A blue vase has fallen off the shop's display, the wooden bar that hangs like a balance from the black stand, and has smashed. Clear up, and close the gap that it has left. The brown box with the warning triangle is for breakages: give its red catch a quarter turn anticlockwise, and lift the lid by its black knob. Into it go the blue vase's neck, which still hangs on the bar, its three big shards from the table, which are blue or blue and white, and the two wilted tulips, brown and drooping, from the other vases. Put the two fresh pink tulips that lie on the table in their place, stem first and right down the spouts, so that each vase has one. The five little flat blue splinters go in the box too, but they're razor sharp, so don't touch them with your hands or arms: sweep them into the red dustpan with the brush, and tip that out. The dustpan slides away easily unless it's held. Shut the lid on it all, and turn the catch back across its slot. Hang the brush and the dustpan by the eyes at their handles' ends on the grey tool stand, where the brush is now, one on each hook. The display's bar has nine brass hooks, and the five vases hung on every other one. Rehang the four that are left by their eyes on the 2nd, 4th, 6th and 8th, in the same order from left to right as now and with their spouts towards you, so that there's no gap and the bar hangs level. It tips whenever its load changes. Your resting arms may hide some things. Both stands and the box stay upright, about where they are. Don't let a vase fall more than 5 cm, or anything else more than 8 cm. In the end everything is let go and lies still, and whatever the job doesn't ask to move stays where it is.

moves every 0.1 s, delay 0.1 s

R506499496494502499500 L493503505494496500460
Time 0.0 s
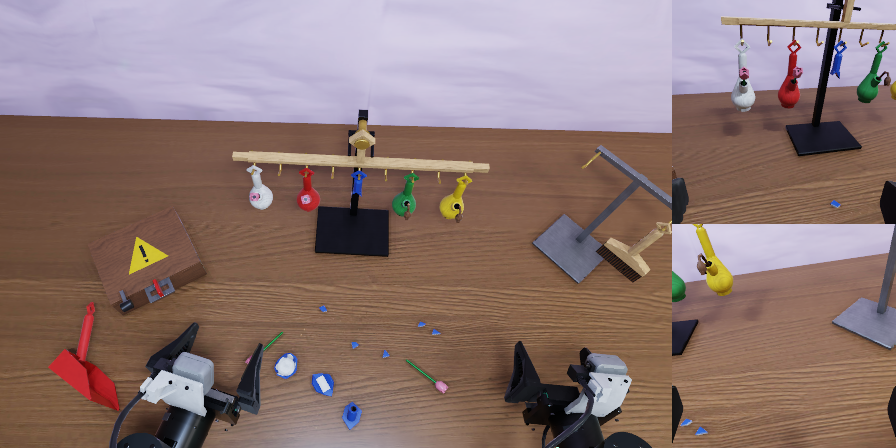C561 R580672295504524597599512493096 L469666299533509594594493467096

R512497492488504498500 L486506509487493499460
R516493488483505498500 L481506513482490499460
R517490486481504497500 L477498514483488499469
R515494485480503496500 L477496514484488499479
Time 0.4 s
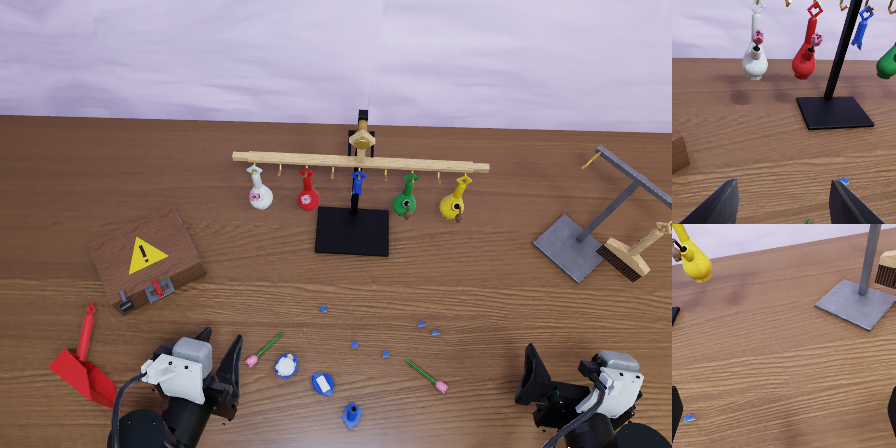C561 R586670293511537592598510484096 L465671302526528592596488476032

R513499484478502496500 L477499514483488499494
R512500484478501497500 L477502513482488499500
R513499483478502497500 L477504513481488499500
R508500487485500497500 L476504512480487499500
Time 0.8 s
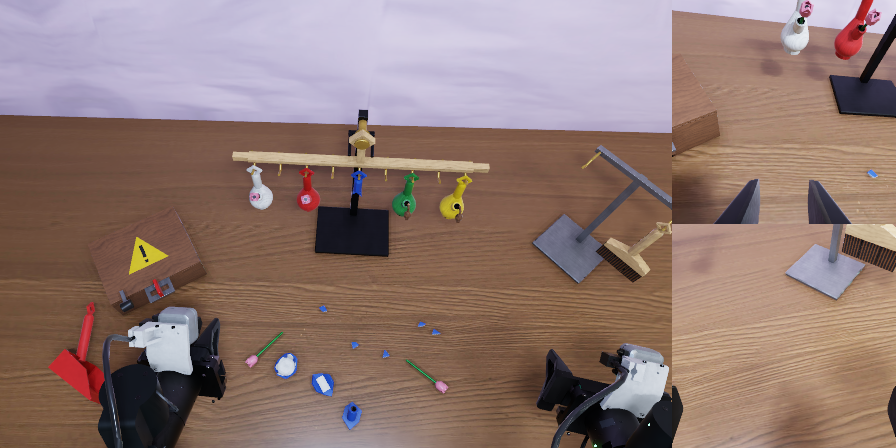C561 R592669288517557581597504477096 L459673307516546587598484490026

R501501491491498498500 L476504512480487499500
R498502494496498498500 L476505511480487499500
R498498497 L475506510479487499500
R499495499 L475507509479487499500
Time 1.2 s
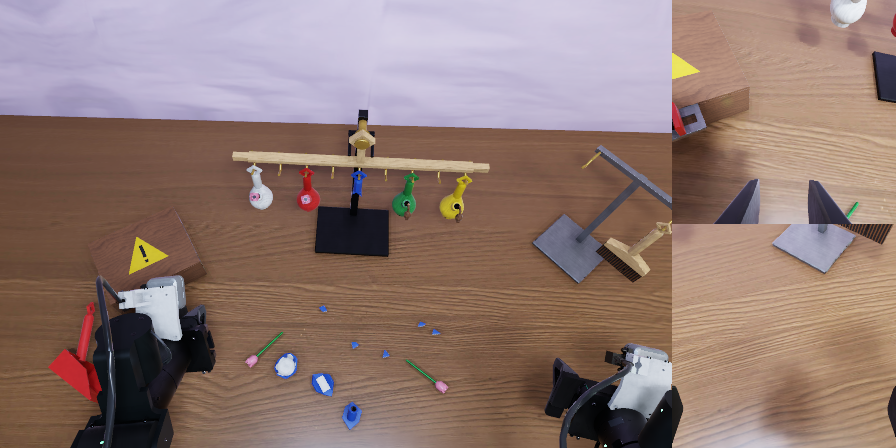C561 R592671286517563576597502477096 L452676312507565575598483506026

R500494499 L476507509479487499500
R500494500 L476508507478487499500
R500495500 L477508506478487499500
R500497500 L476508505477486499500
